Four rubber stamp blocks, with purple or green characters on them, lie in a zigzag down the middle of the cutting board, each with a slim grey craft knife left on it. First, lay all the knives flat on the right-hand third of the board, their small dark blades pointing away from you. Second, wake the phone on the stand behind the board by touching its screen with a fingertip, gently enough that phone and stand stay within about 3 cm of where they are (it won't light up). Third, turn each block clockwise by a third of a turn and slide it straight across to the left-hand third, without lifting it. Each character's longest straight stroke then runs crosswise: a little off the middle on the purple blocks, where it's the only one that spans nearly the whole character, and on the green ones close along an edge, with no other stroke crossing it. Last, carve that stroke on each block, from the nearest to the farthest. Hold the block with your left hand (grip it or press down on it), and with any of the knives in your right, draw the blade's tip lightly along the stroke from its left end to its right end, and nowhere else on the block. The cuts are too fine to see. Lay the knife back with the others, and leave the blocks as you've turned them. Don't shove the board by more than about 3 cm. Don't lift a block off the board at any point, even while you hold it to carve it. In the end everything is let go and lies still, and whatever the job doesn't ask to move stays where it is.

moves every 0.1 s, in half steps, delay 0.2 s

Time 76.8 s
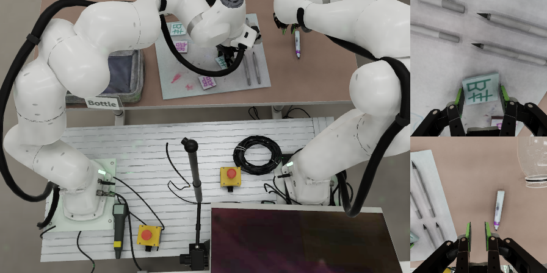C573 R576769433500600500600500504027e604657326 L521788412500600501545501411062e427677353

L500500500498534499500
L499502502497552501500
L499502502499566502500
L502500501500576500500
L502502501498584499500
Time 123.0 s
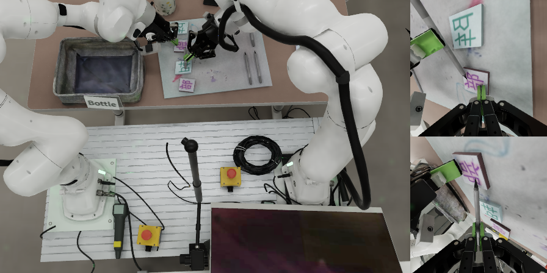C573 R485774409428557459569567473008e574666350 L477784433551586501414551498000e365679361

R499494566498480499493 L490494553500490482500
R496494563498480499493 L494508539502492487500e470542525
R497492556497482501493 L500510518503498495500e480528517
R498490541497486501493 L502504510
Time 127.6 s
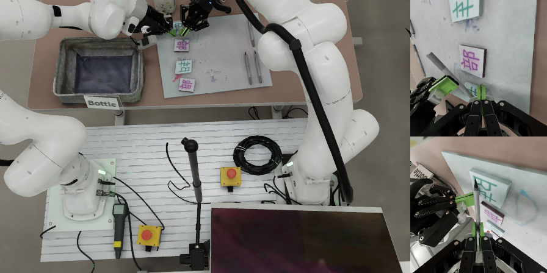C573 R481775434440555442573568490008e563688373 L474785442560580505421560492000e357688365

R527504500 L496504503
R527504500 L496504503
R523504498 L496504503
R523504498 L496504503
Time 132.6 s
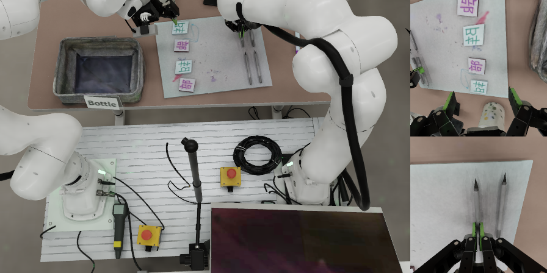C573 R536783439502599490599500513008e577664347 L469757429530595503405530491088e367668344

R498506499
R496502498
R498500499499500502515
R498500499499500502515
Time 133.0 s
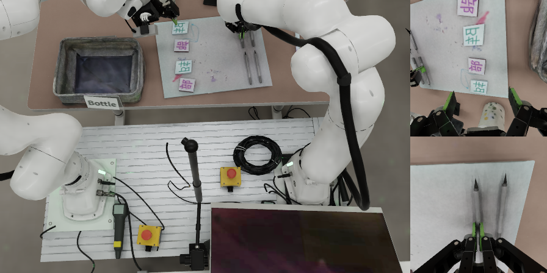C573 R536785439502599490599499513008e577665348 L469757429530595503405530491088e367668344

R497498501499500502514
R497498501499500502505
hold
hold
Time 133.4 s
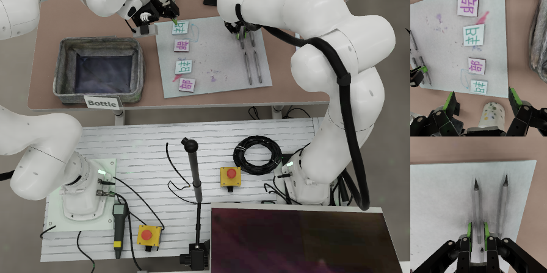C573 R536785439502599490599500513023e577665348 L469757429530595503405530491088e366668344

hold
hold
hold
hold
hold
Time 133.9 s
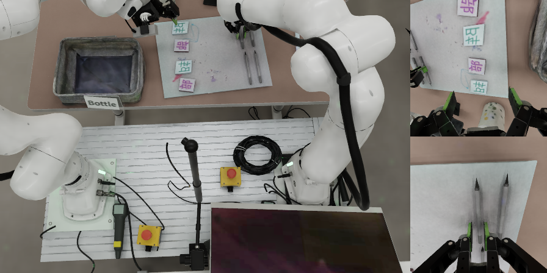C573 R536785439501599490599500513022e577664348 L469757429530595503405530491088e366668344

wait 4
R501488498
R503476499
R510444494504500500518
R517420488509500500518
R525404477511502501540
R531404473513502500540
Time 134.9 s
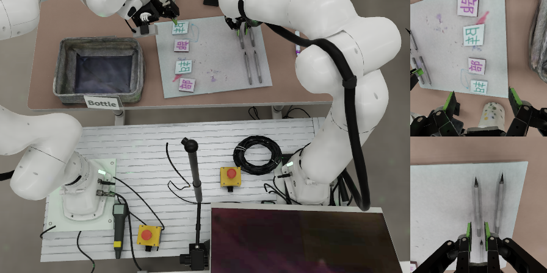C573 R537777439501600492599500513030e581663344 L469757429530595503405530491088e366668344

R528432480512500499540
R517456484507500499536
R506488492503500499527
R501498498501500498519
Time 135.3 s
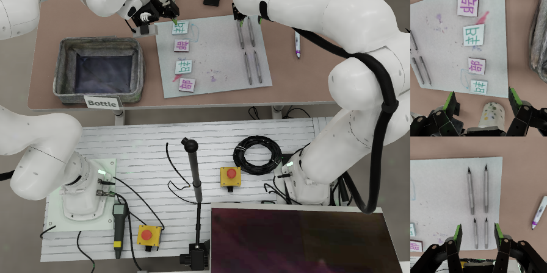C573 R542759435499600499599501513064e593658333 L469757429530595503405530491088e366668344

R501502498500500500510
hold
hold
hold
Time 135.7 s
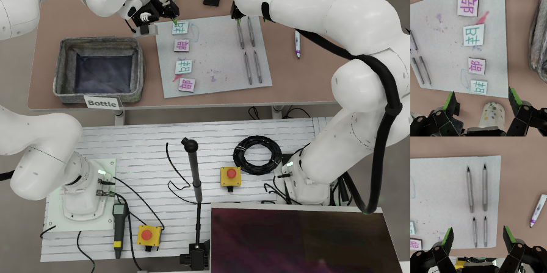C573 R542759434500600500599500513088e595658332 L469757429530595503405530491088e366668344

hold
hold
hold
hold
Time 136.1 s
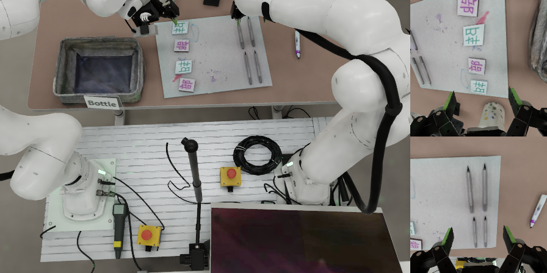C573 R542759434500600500599500513088e595658332 L469757429530595503405530491088e366668344

hold
hold
hold
hold
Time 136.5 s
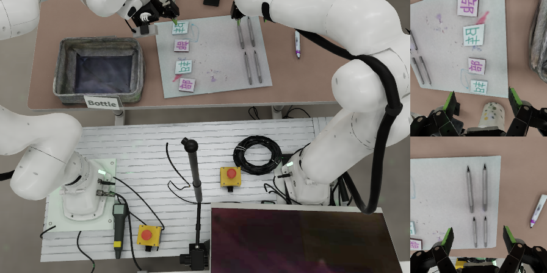C573 R542759434500600500599500513088e595658332 L469757429530595503405530491088e366668344

hold
hold
hold
hold
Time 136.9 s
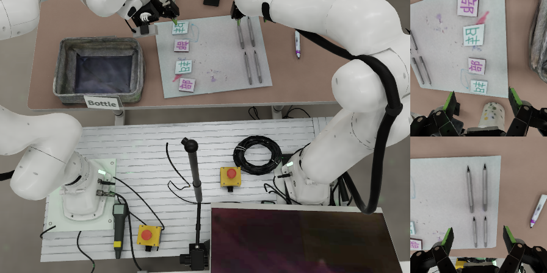C573 R542759434500600500599500513088e595658332 L469757429530595503405530491088e366668344

done
